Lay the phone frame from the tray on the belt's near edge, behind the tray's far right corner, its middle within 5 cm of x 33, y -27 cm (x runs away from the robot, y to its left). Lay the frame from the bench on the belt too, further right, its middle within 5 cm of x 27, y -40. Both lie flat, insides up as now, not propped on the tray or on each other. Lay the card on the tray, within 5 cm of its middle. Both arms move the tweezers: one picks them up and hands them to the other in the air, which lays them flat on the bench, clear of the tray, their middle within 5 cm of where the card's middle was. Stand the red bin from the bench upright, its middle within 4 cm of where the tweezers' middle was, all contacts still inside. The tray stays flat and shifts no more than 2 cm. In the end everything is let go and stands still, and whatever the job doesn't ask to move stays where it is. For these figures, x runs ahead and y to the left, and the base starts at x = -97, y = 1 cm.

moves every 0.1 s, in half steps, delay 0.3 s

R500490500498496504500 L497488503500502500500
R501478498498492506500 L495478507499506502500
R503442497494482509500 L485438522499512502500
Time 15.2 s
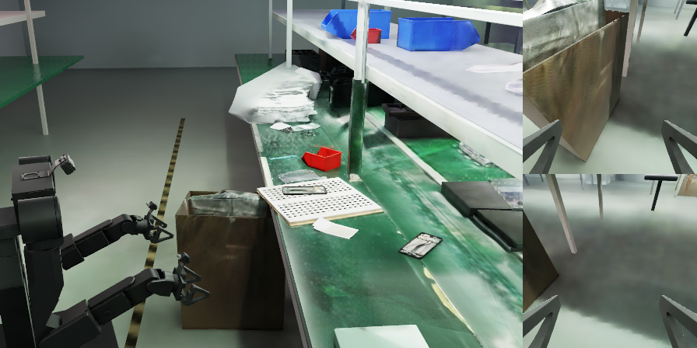C520 R456737625587534535537501407099e352750571 L411739732586536536539499408100e299751697

R509410495490474513500 L477402545504516502500
R517384490490474509500 L477368557510518497500
R515386491489474506500 L476366553507520499500
R509398493487472510500 L473372551506520500500
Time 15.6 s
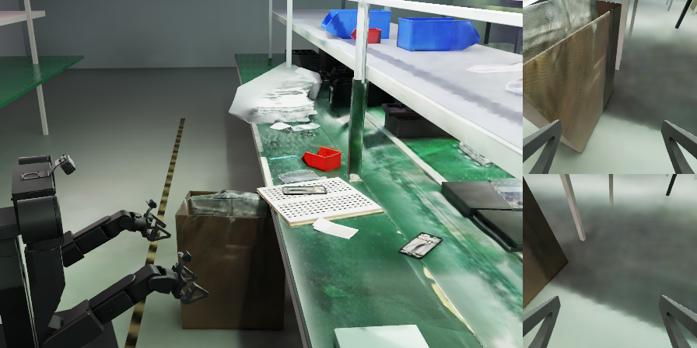C520 R453735627578546543546504411099e357749568 L409736731587542528532496405100e299749702

R510402491485472511500 L474374554509518499500
R512398492484474507500e624416445 L474374552509518499500
R507402499484474508500e630378410 L473378550506518500500
R495414502477472510500 L474378554508516501500e489398623
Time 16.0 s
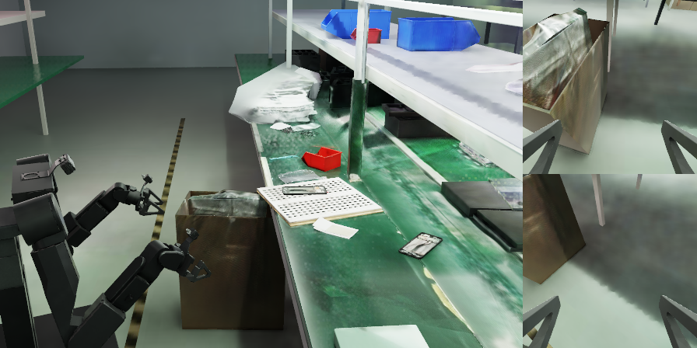C520 R453718627560560553564505423099e379740561 L404714739589544512516496401100e300742723

R489412511475472507500 L474382554507516503500e476382622
R482414518475470507500e602312436 L470390557510518508500
R481414520475470507500e585312457 L476392553504518506500
R486416518474474505500 L476390559503516503500e475376576
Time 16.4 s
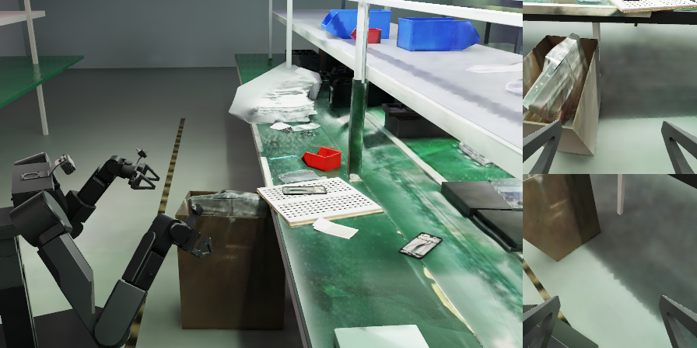C520 R452701628541570558578505438099e403717547 L398691746589545498499497400100e301727744

R488420519476474505500 L475386561503514503500e462360573
R489444517479478504500e533368503 L476410559507510509500
R497462507480484501500e520394504 L484424545502510505500
R491478507483484504500 L487434538498510504500e481408527
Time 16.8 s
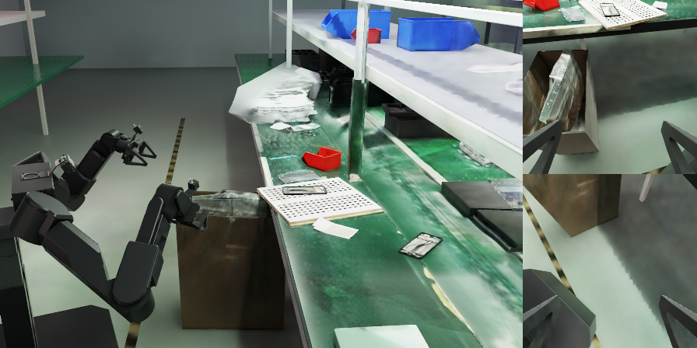C520 R445685634522582553590504457099e419684540 L393670753586548484482499402100e298705761

R498482504490492503500 L492454529e464414520
R495486511490488503500e508448512 L484454539504502506500
R484492517484480502500e511434520 L487448527501512507500
R491488518485482500500 L489434532499508502500e504436512
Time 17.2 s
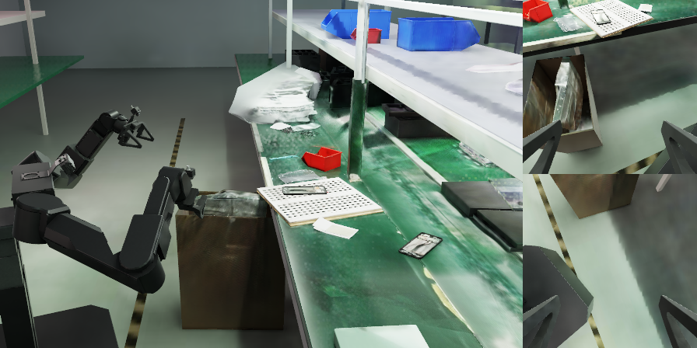C520 R443679637513588545595501469099e424665542 L390656759583551476473500404100e294687768

R484490524482478501500 L491450527e486440507
R479496526477474504500e513418542 L491476529502498505500
R479488530477472499500 L497486514
R483486530477472497500 L500488506e481468499
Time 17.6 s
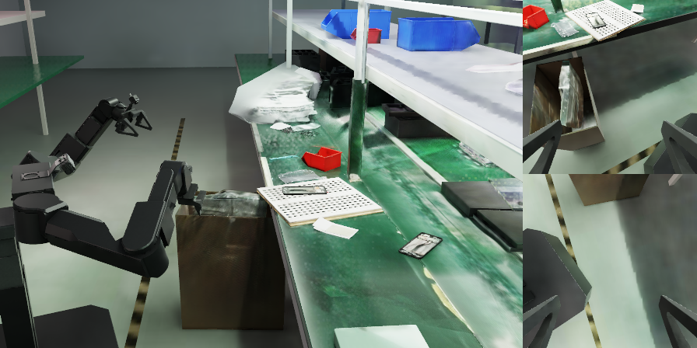C520 R439680640504593536599502483099e426653547 L387645764579554472466500406100e293675771

R477494530475470498500e503410562 Le473462498
R481490527474472496500e496404568 L493500512
R482486529477472493500 L495492507
R482492529477472493500 L498494504e482472497
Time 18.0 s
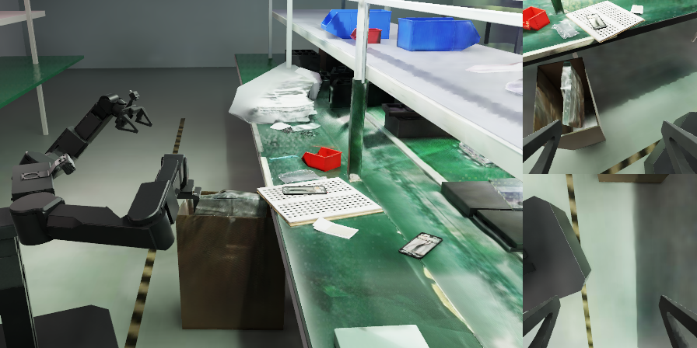C520 R433680645497598519600502505099e428639557 L387645765578555471465500406100e291670771

R476496531481468494500e491436570 L498496504e476466497
R475488535486466492500e488440566 L493500508
R474486537493468495500 L498498504
R472492536498466499500
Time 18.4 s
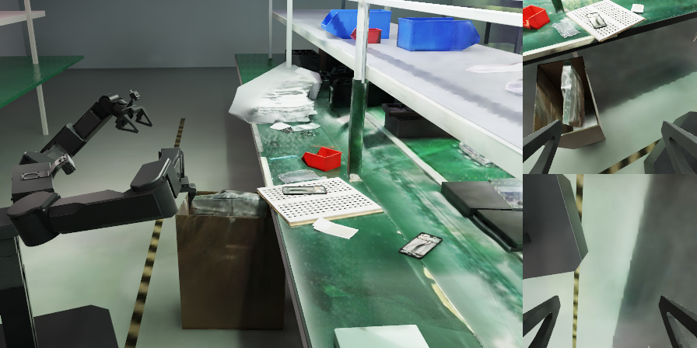C520 R429680650498600504597501524099e428627569 L387644765578555471465500406100e289666771

R472492536502466501500 Le486476497
R472492538502466501500e487464549 Le483472495
R469498539499466502500e482460555 L496498505
R476492533497468497500
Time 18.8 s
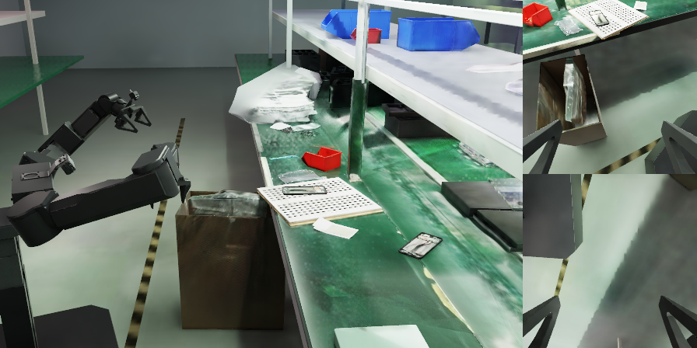C520 R424679656501600499588500547099e427620580 L387644765579555471465500406100e287664771

R473486541503466499500
R471490540503466499500e483474552
R470494542503464499500e479468558
R477492536498466495500 Le488482497
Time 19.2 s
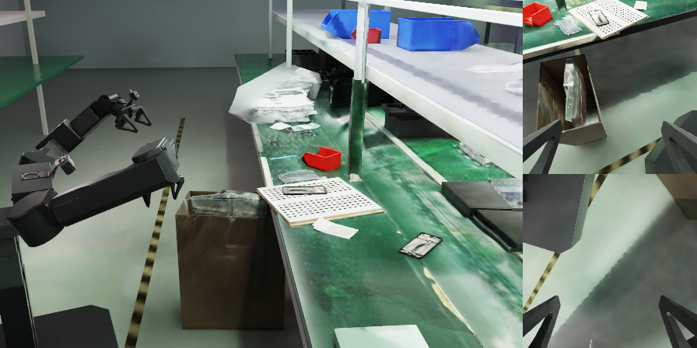C520 R417679662499600499574501568099e425615589 L387644766578555472466500406100e285661770

R478488539502468496500 Le488482497
R475492541503466497500 L493500506
R468494541502464501500e475478557
R466502542499464502500e473478560
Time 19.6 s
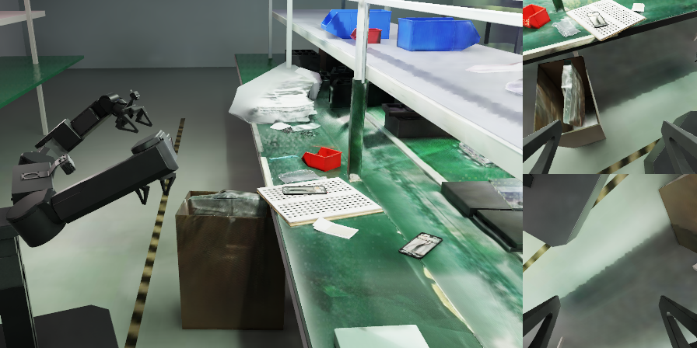C520 R411679669499600499554502584099e423612599 L387643765579555471465500406100e285660770

R479494535498470495500
R479486535503474497500
R484490530504480500500 L500504500
R481496525502482501500e489498528
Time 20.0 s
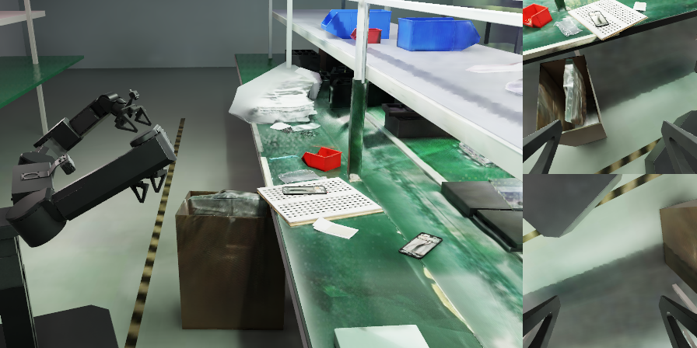C520 R405680676499600498531502595099e420611610 L387643765579555471466501406100e284659770

R485500520501484503500e492498525
R489498517500488500500 Le494488498
R491496516501490498500 Le493486497
R490496515503488499500 L499496502
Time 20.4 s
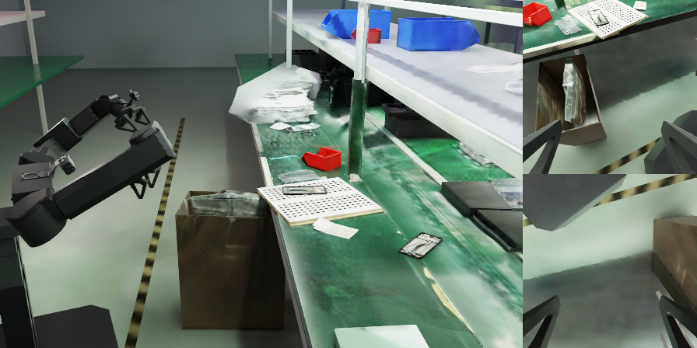C520 R401679681499600499515501599099e418611616 L387644765578555471466500406100e284658770

R488496514502488501500
R488498513501490503500
R491500511
R494500509
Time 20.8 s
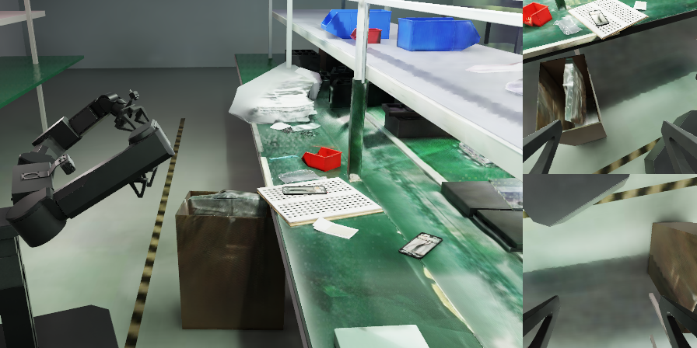C520 R400678683501600499509501600099e417611618 L386644766578555472466500406100e283657770

R498502504
R498502504
R497502503
R497500503
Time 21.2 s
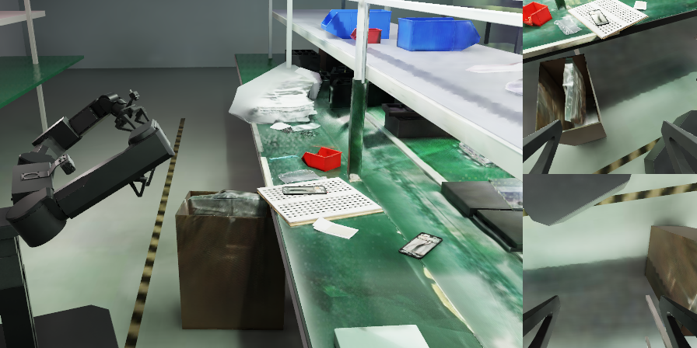C520 R399678684501600499506501600099e417611620 L387644765578555471466500406100e283657770

hold
hold
hold
hold
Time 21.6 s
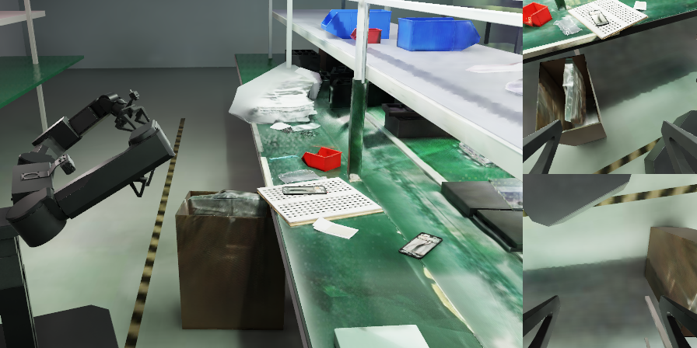C520 R399678684500600500506500600099e417612620 L387644765578555471466500406100e283657770

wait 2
B505499500
B510498501
B514497501
B518496501
B520495501
B521495502
B521495502
B521495502
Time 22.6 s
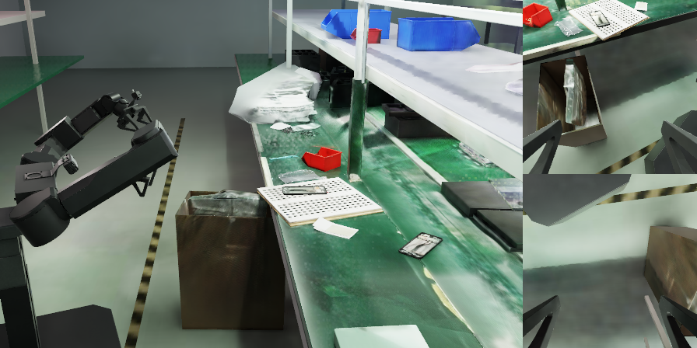C520 R401678685500600500506500600099e420612621 L389644766578555472466500406100e286657770

B520495502
B520495502
B520495502
B520495502
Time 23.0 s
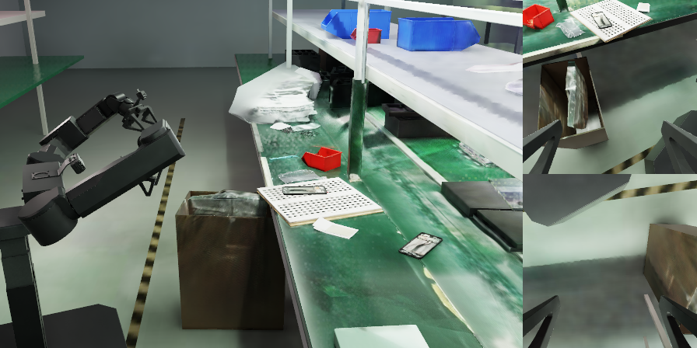C520 R407678686500600500505500600099e426612622 L394644768579555472466500406100e291657771

B521495501
B521495501
B521495501
B521496502
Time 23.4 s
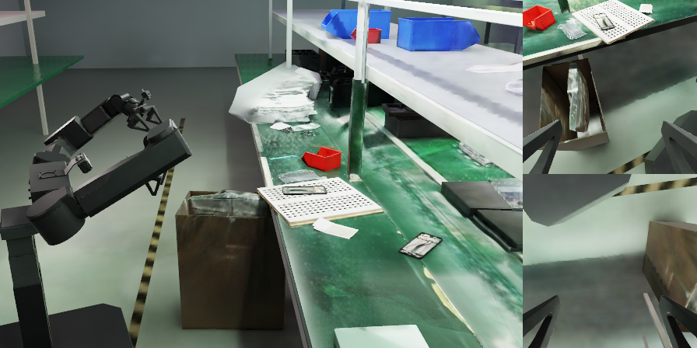C520 R411678687500600500505500600099e430612623 L398644769579555472466500406100e295657772

B520496502
B520496502
B520495502
B520495502
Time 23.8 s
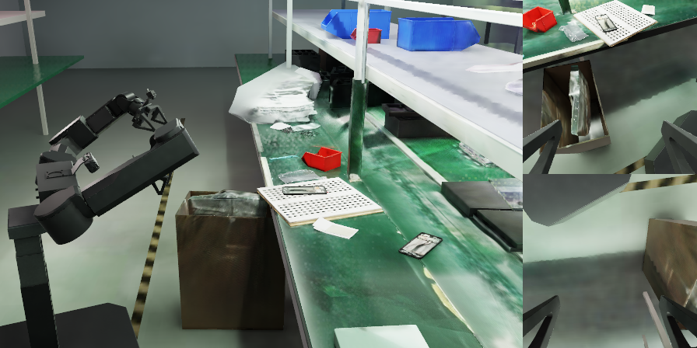C520 R416678689500600500505500600099e436612625 L404644770579555472467500406100e300657773

B520495501
B520495501
B521495502
B521495502
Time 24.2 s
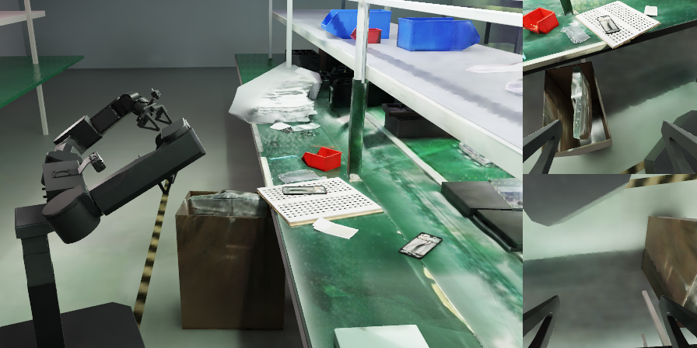C520 R420678690500600500504500600099e440612626 L407644771579555473467500406100e304657774

B521495502
B521495502
B520495501
B520495501
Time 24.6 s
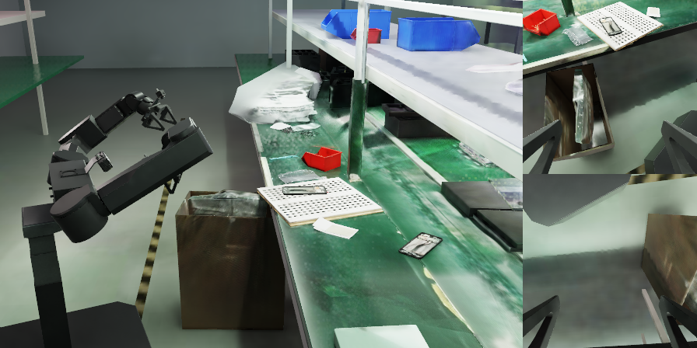C520 R425678691500600500504500600099e445612627 L412644772579555473467500406100e308657775

B520495502
B520495502
B520495502
B521495502
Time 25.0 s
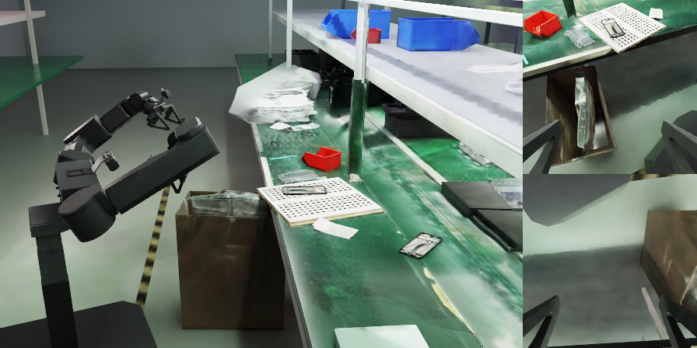C520 R430678693500600500504500600099e450612629 L416644774579555473467500405100e313657776

B521495502
B521495502
B521495501
B520495501
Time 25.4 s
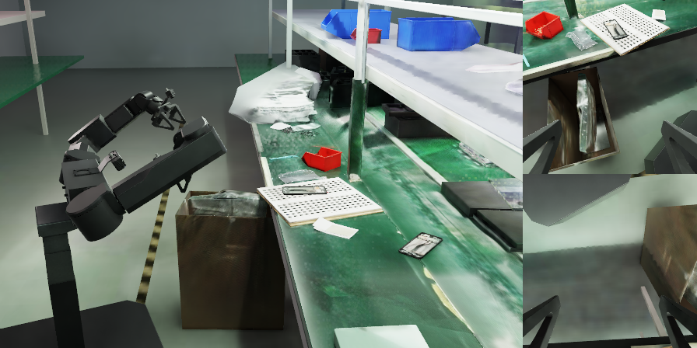C520 R435678694500600500503500600099e455612630 L421644775579555473468500405100e317657777

B520495502
B520495502
B520495502
B520495502
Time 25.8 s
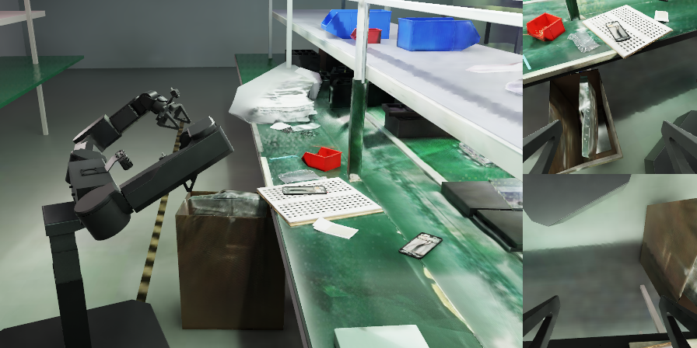C520 R440678695500600500503500600099e460612631 L425644776579555473468500405100e322657778

B521495502
B521495501
B521495501
B521495502
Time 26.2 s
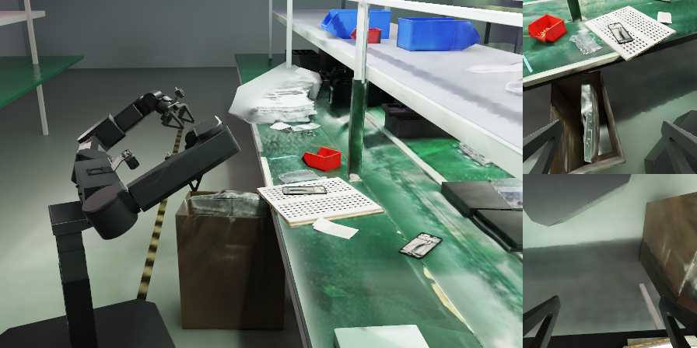C520 R444678697500600500503500600099e465612633 L430644777579555474468500405100e326657779

B520496502
B520496502
B520496502
B520495502
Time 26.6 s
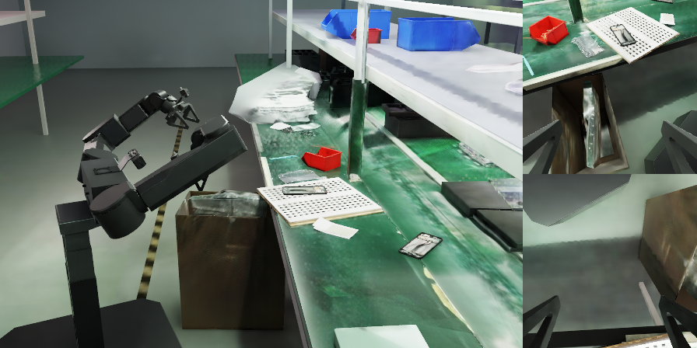C520 R449678698500600500502500600099e470612634 L434644779579555474469500405100e331657780

B520495501
B520495501
B521495502
B521495502
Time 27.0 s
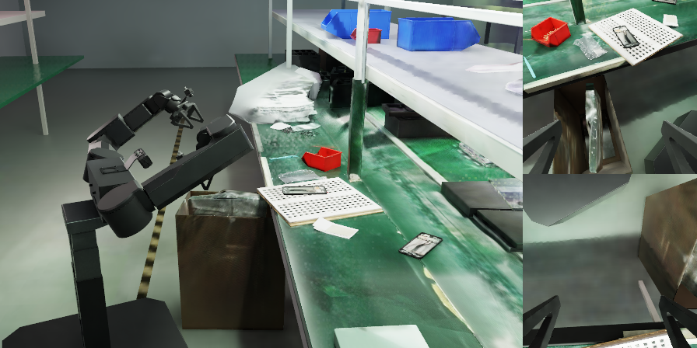C520 R454678699500600500502500600099e474612636 L439644780579555474469500405100e335657781

B521495502
B521495502
B520495502
B520495502
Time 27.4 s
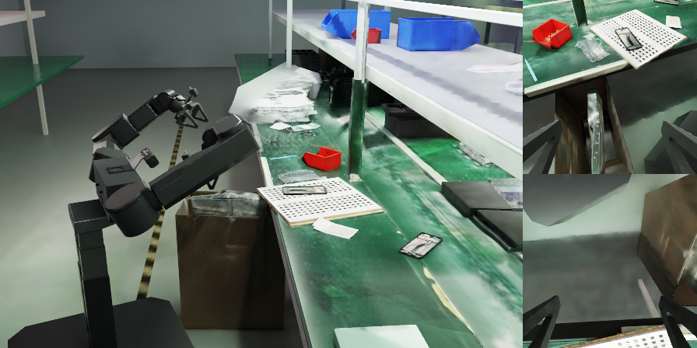C520 R458678701500600500502500600099e479612637 L443644782579555474469500405100e340657782

B520495501
B520495501
B520495502
B521495502
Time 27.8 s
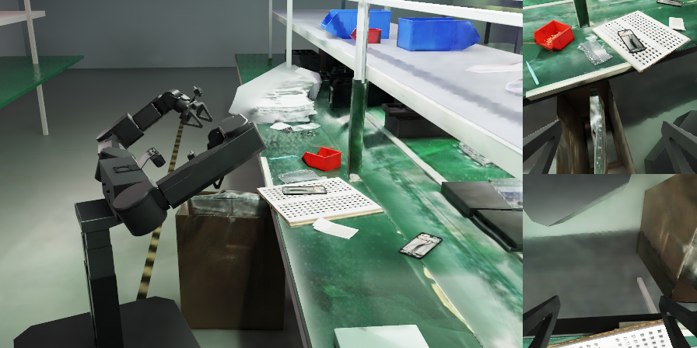C520 R464678702500600500501500600099e485612639 L448644783580555475470500405100e345657783

B521495502
B521495502
B521495502
B520495502
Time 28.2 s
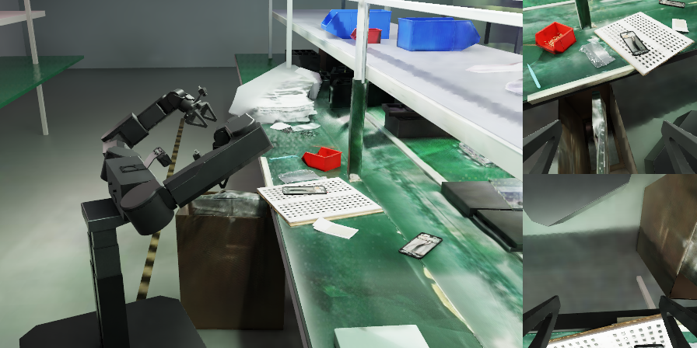C520 R468678704500600500501500600099e489612640 L452644784580555475470500405100e349657784

B520495501
B520495501
B520495502
B520495502
